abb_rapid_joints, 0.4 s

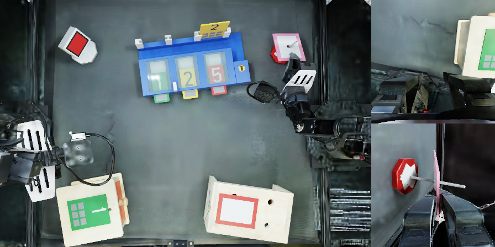R joints -8 0 70 -88 64 69, 219 -311 80, 91 0 -41, 41 0 91, 3. L joints -14 -29 32 0 86 -26, -46 283 205, -1 0 -100, -98 -20 0, 29. Camera -1 1 853, 5 -2 -100, 0 -100 2
T_ROB_R: MoveAbsJ [-7.9,0.0,69.8,-87.9,64.3,68.7], vmax, fine, tool0;
T_ROB_R: g_MoveTo 2.7;
T_ROB_L: MoveAbsJ [-13.7,-29.5,31.9,0.1,86.4,-26.1], vmax, fine, tool0;
T_ROB_L: g_MoveTo 29.5;

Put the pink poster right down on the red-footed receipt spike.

T_ROB_R: MoveAbsJ [-7.7,2.9,70.5,-89.6,64.1,72.4], vmax, fine, tool0;
T_ROB_R: g_MoveTo 0.0;
T_ROB_L: g_MoveTo 29.6;
